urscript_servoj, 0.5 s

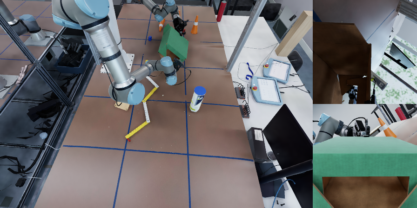R joints 35 -56 82 -168 241 -125, 469 -42 93, -2 97 -23, 81 -11 -58, 70. L joints -47 -108 -94 -11 -244 26, 547 235 162, 22 -94 -27, 64 -7 77, 4. Camera 421 -1128 995, -4 57 -82, 100 7 0
servoj([0.6066, -0.9831, 1.4245, -2.9385, 4.2043, -2.1774]) # right
rq_move(50) # right
servoj([-0.8158, -1.8828, -1.6378, -0.1928, -4.2512, 0.4530]) # left
rq_move(243) # left

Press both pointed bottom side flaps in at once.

servoj([0.5730, -0.8884, 1.3538, -2.9478, 4.2220, -2.1757]) # right
rq_move(1) # right
rq_move(254) # left
